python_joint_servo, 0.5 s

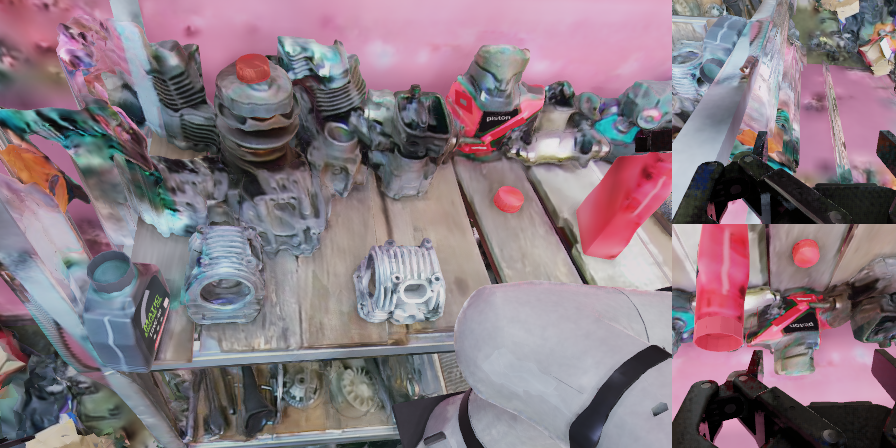R joints -14 -59 -54 -164 -12 145 -50, 276 -604 294, 68 3 -73, 4 100 8, 87. L joints 4 -90 8 -157 0 87 6, 177 334 424, 34 -9 -94, 5 100 -7, 88. Camera -107 -6 698, 59 -21 -78, -21 -97 10
right.servo_j([-0.250, -1.022, -0.950, -2.867, -0.205, 2.535, -0.872])
right.gripper.move(0.087)
left.servo_j([0.075, -1.567, 0.136, -2.735, 0.006, 1.514, 0.109])
left.gripper.move(0.088)

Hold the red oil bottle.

right.servo_j([-0.235, -1.003, -1.182, -2.890, -0.239, 2.675, -1.035])
right.gripper.move(0.088)
left.servo_j([0.091, -1.664, -0.052, -2.701, -0.127, 1.364, -0.013])
